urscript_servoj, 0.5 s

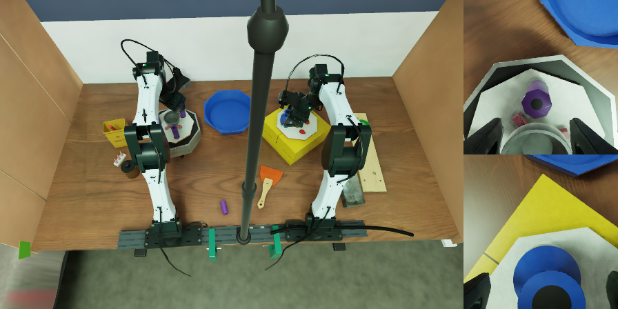R joints -1 111 99 -68 -27 -69, 409 -194 168, 14 41 -90, 94 -35 -1, 79. L joints 2 121 121 -75 14 41, 465 236 190, 25 -20 -95, -63 -77 -1, 48. Camera -189 46 992, 47 -1 -88, -4 -100 0
servoj([-0.0175, 1.9372, 1.7288, -1.1885, -0.4676, -1.2103]) # right
rq_move(53) # right
servoj([0.0344, 2.1117, 2.1149, -1.3057, 0.2448, 0.7188]) # left
rq_move(133) # left

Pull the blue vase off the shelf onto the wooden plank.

servoj([-0.0075, 1.9467, 1.6825, -1.1449, -0.4649, -1.1950]) # right
rq_move(80) # right
rq_move(132) # left
